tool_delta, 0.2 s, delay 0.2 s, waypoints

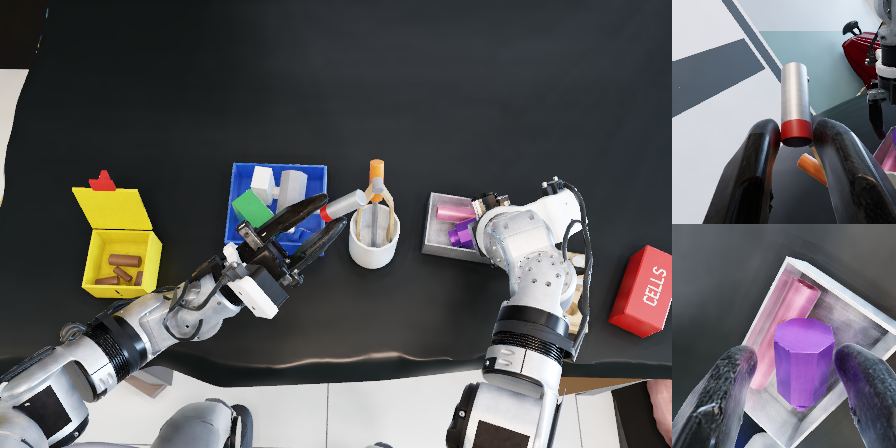R 187 693 284, 5 88 47, 32 43 -84, 42. L -11 572 246, 80 -32 51, 59 58 -57, 17. Camera 740, 0 92 38, 100 0 0

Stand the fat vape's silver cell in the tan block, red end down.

R505500473500501499499 L498491503503502505485
